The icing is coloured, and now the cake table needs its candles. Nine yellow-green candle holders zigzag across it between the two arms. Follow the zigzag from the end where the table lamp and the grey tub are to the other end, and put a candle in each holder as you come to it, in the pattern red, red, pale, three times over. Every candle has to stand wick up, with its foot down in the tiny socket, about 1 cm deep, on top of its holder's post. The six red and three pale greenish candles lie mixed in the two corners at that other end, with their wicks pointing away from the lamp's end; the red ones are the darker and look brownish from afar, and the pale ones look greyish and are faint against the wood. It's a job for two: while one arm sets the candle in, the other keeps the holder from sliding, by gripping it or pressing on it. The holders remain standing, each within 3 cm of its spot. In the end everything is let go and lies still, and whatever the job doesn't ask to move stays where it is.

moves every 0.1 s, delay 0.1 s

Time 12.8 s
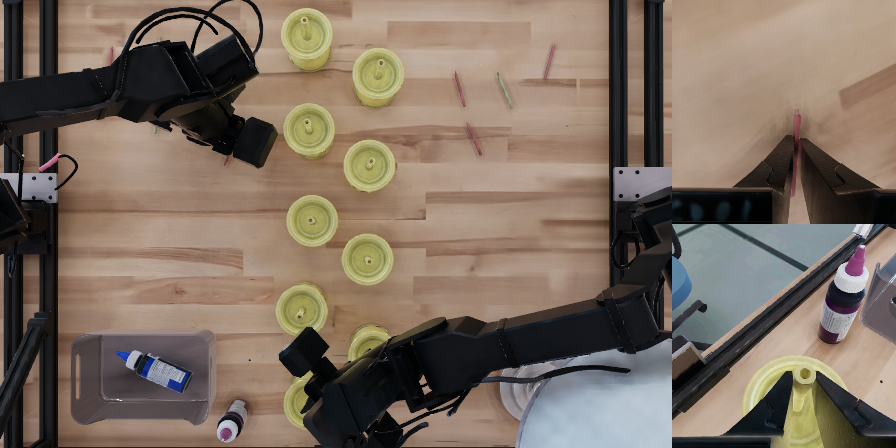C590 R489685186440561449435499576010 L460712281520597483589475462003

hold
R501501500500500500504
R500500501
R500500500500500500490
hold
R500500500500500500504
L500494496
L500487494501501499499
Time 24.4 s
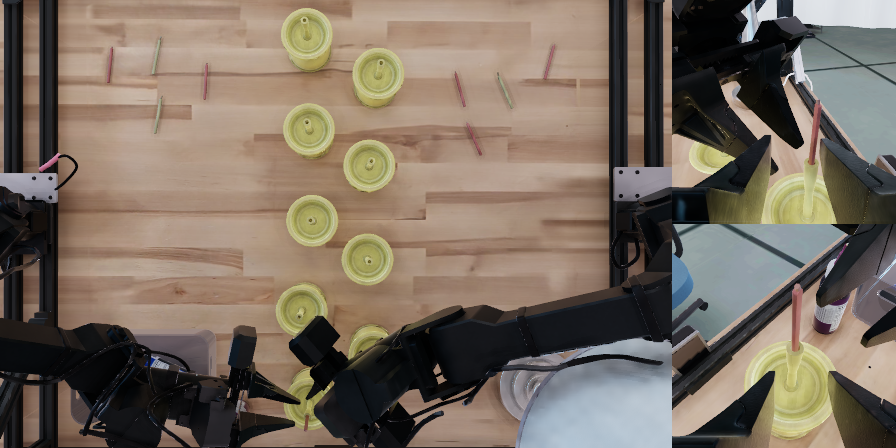C590 R493682191440562449435500576027 L489674191596519479478503402025

R508493510499501499500 L502497507501504504500
R508493511500502499500 L502497506501504504500
R506494508 L502498504501503503500
R505494508500501499500 L502498504501503503500
R506494510499502499500 L502497505501503503500
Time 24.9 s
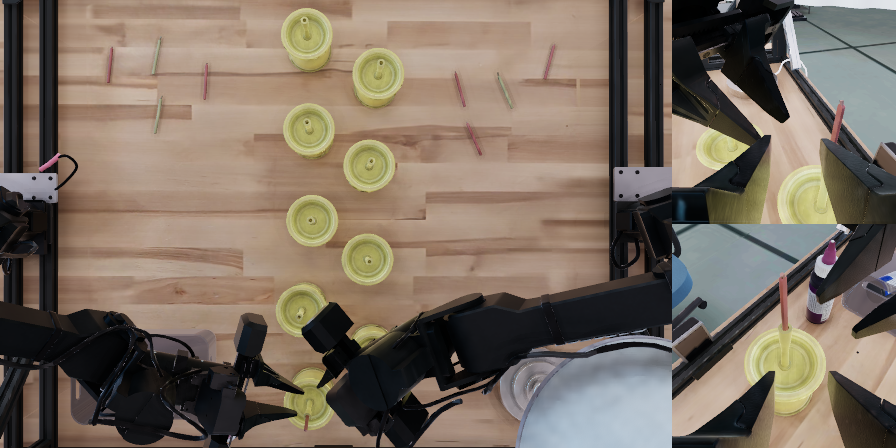C590 R496678195440562450437501578027 L489673194593527474472503404025

R508494511 L502498506501504504500
R508493511499502499500 L502497505501504503500
R507493511 L503497505502504503500
R507493511500502498500 L503497505502503503500
R507493511 L502498506501503504500
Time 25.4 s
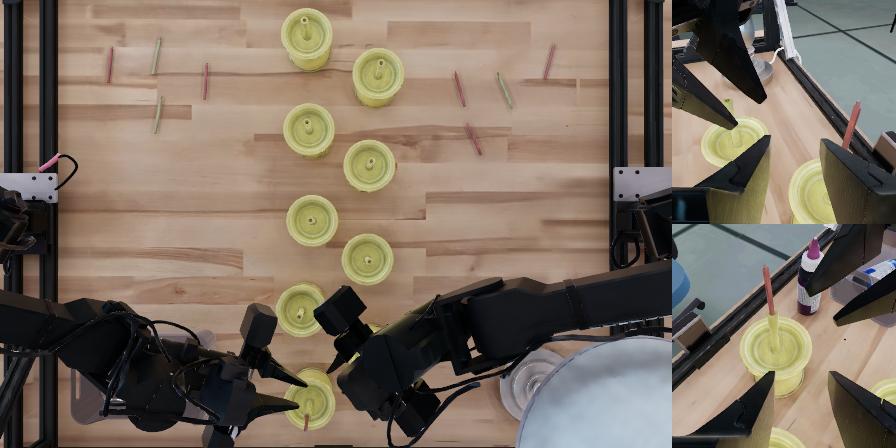C590 R500675201439563452440503580027 L490673196589534469466503406025

R506494508500501499500 L502498505501503503500
R506495509499502499500 L502499504501503503500
R507495510 L503498504501503502500
R508494511500502499500 L503498504501503502500
R507494511500502498500 L503498505501503502500
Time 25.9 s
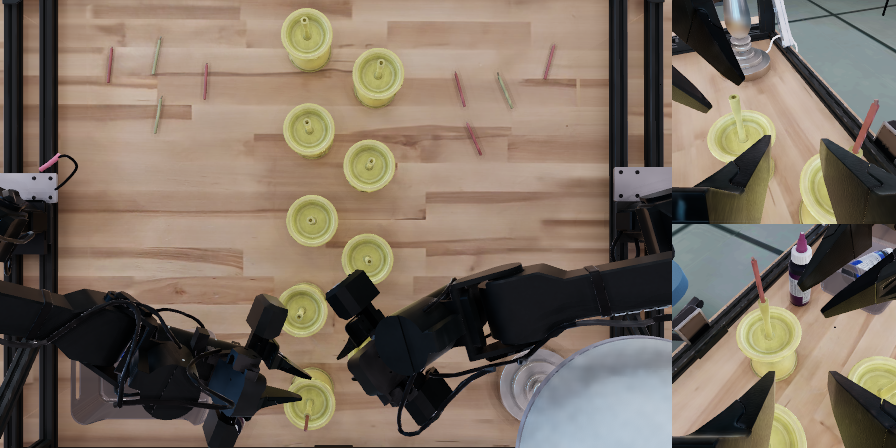C590 R503672206439564453442504582027 L491673199585539465462502408025

R507493512 L503499505501503503500
R507493512499502499500 L503498505501503503500
R507493511499502499500 L504498505501502503500
R505495507 L502498503
R505497508500502498500 L503499502500501501500
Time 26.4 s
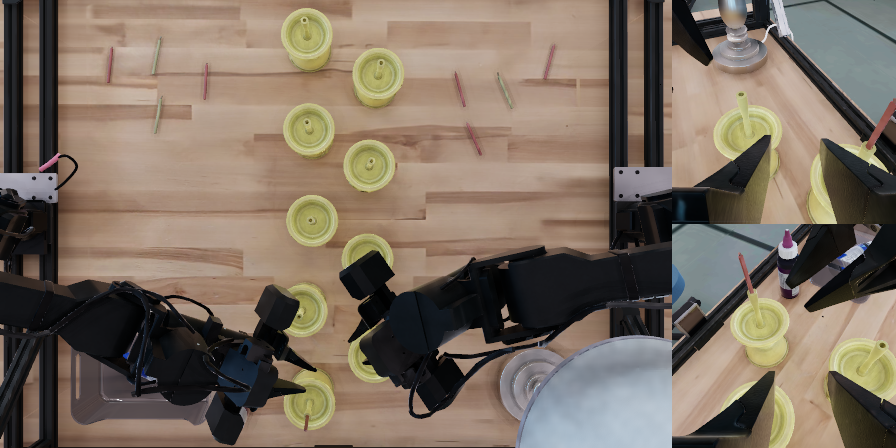C590 R506669212439565455445506583027 L493673201581545462458501409025

R507499511500503498500 L504501502
R508498512500503498500 L505500503500502500500
R508498513499503498500 L505501504
R508497513499503498500 L505501503500501501500
R508497513499503498500 L506501503501501501500
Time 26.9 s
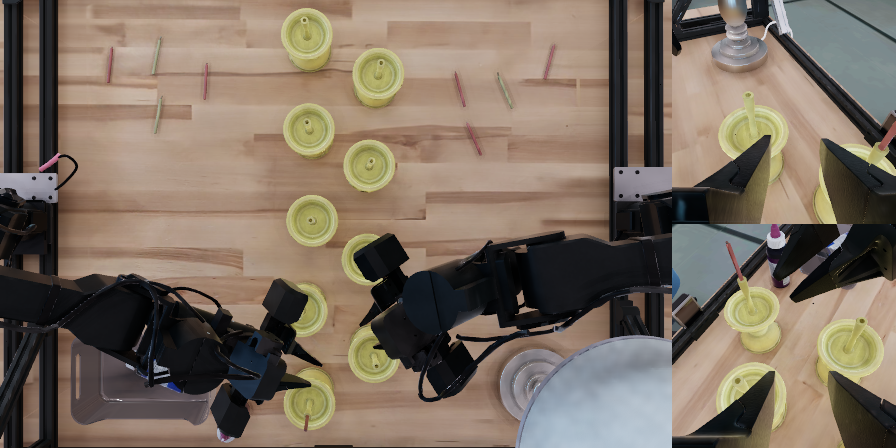C590 R510667218439567458449508586027 L494673203580546461456500410025

R505498508 L504500502
R505501508500503498500 L503501502
R506503511500504497500 L504501502
R508504512499504497500 L506502502
R507505513499505497500 L506501502500501500500
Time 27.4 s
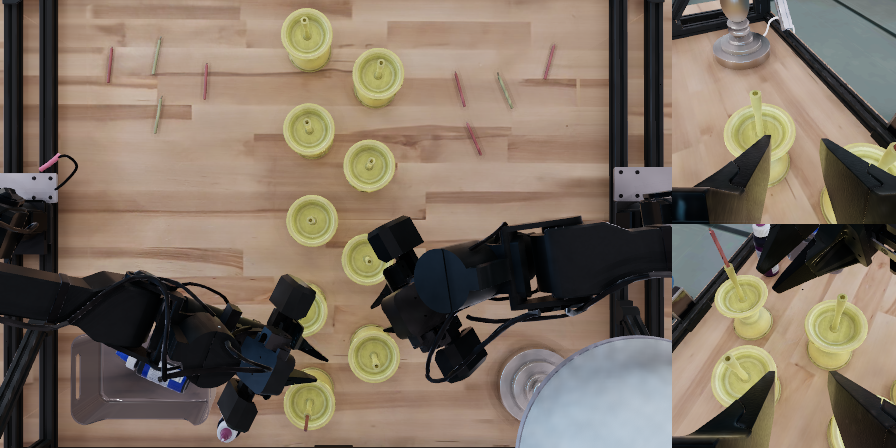C590 R513668223439569460454510588027 L496674204579547461455501411025

R507505512499504497500 L505501502
R508505512499504497500 L505501502
R506503508500503498500 L504500501
R505503507499503498500 L503501501500500500505
R506504509499504498500 L503502501500500500505
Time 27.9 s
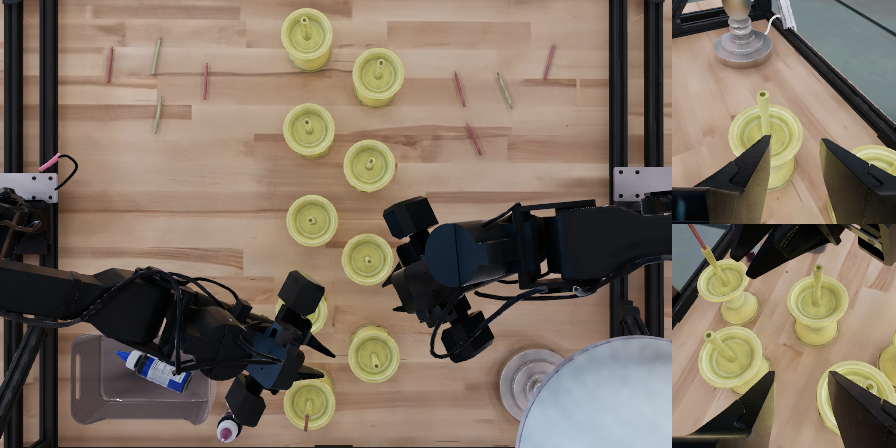C590 R516670228440571464461513591027 L498675205578548460454500411026

R507506512499505497500 L504502502
R507506511499505496500 L505501502
R507506511499504496500 L505501502
R507506511500504497500 L505501502500501500500
R505503507500503498500 L502500501
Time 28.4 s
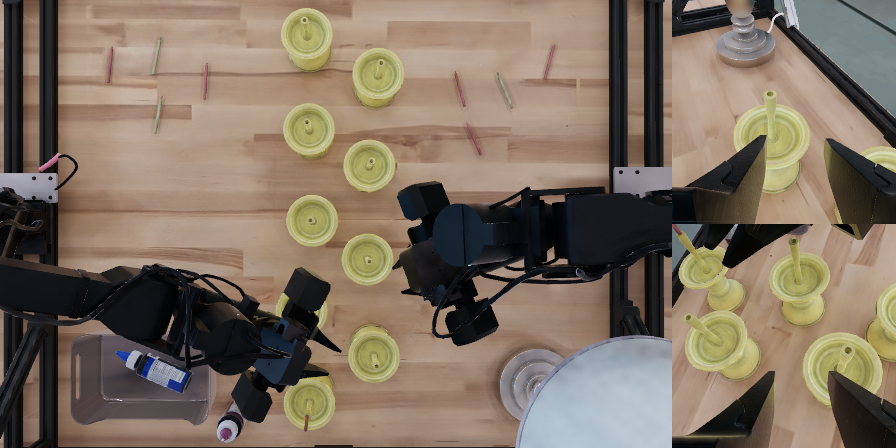C590 R520672234441574467469516594027 L500677206578548460454500411029

R505503507499503498500 L503500501
R506505510499504497500 L503501501
R507507511499505497500 L504501502
R507506511499505497500 L504501501
R507506512499505497500 L504500501500500500500
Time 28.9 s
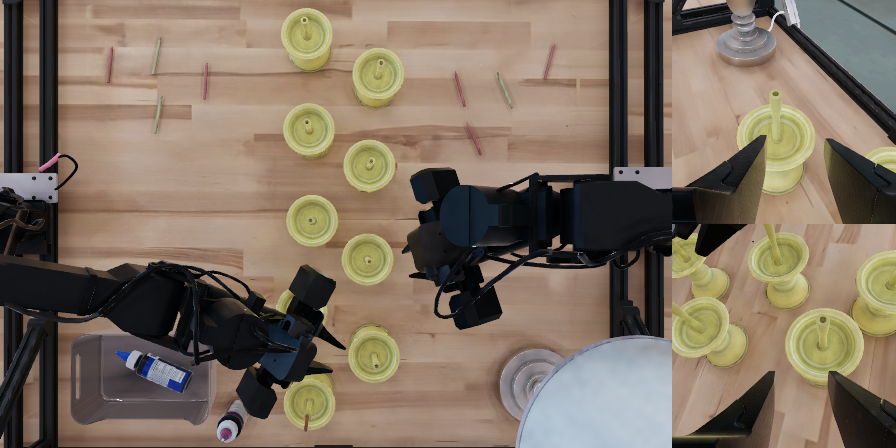C590 R523675239443576471476518595027 L501677207578548460454500411029

R506505511500505497500 L503500501
R506505510500505497500 L503500502
R507505511499505497500 L503501502
R507506512499505496500 L503501501500501500500
R507506511499505496500 L504500501
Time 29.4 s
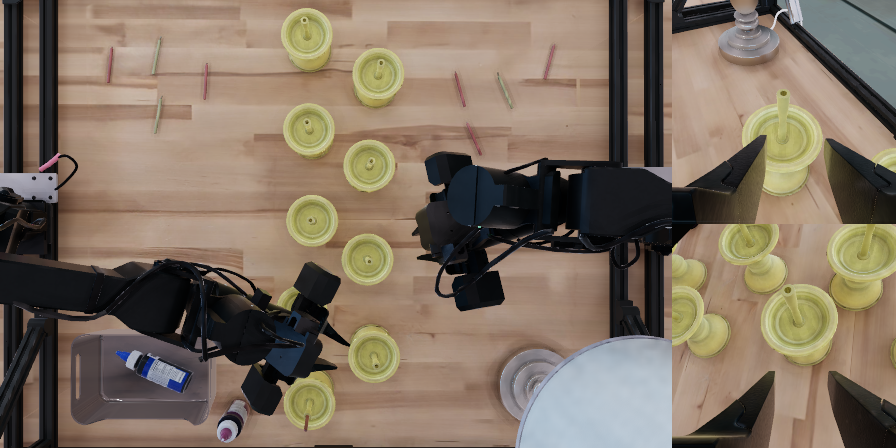C590 R526678244444579475485520597027 L503678207577549460454500411029

R508506511499505496500 L503500501
R505504507499504498500 L502499501
R505504508500504497505 L502500501
R506505510500505497505 L503500501500501500500
R507505512499506496500 L503500501
